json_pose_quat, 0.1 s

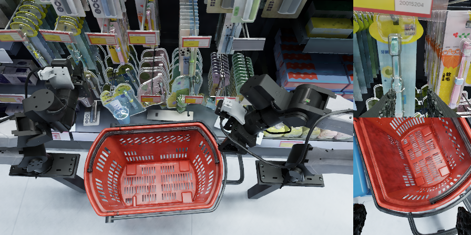R 59 -166 568, -9 57 -82, 91 -29 -30, 82. L 232 272 654, 100 1 1, 1 -100 2, 32. Camera -206 -25 1222, 45 0 -90, 3 -100 2
{"right": {"position": [0.059, -0.166, 0.568], "rotation": [0.273, -0.795, -0.527, -0.124], "gripper": 0.082}, "left": {"position": [0.232, 0.272, 0.654], "rotation": [0.002, 0.704, 0.011, 0.710], "gripper": 0.032}}

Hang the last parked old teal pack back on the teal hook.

{"done": true}
